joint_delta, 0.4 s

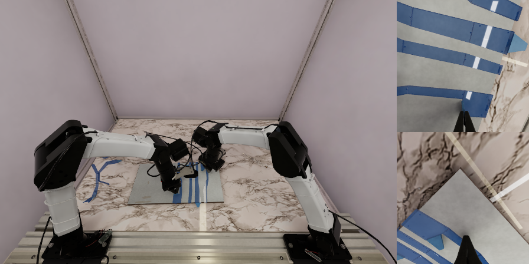R joints 50 132 106 -61 -1 90, 297 -55 25, 3 5 -100, -65 -76 -6, 0. L joints -53 109 72 -49 15 19, 185 93 36, -14 -23 -96, -94 -29 21, 2. Camera -160 7 647, 77 -1 -64, 0 -100 2

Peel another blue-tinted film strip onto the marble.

R501527480521502499500 L503455509475502507498
